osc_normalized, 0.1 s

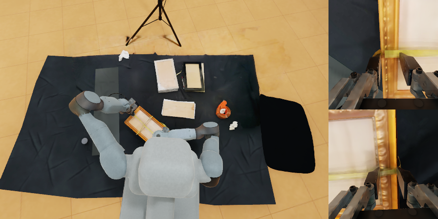R 196 30 151, 5 -5 -100, -61 -79 0, 28. L 405 311 149, 5 -5 -100, -60 -80 1, 28. Camera 50 15 1450, 31 0 -95, 6 -100 2

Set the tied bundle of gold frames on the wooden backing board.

[0.000, 0.000, 0.000, 0.000, 0.000, 0.000, 1.00, 0.000, 0.000, 0.000, 0.000, 0.000, 0.000, 1.00]
